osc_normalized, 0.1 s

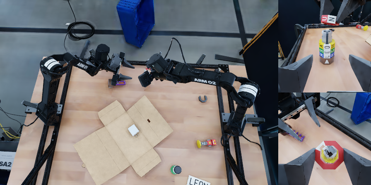R 252 -26 128, 46 47 -75, 65 -76 -8, 44. L 271 67 76, -16 -97 -20, -99 16 1, 61. Camera -224 7 992, 38 1 -92, 5 -100 1

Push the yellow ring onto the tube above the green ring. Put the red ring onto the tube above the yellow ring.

[0.011, 0.000, -0.010, -0.006, 0.034, -0.028, 1.00, 0.000, 0.000, 0.000, 0.000, 0.000, 0.000, -0.55]
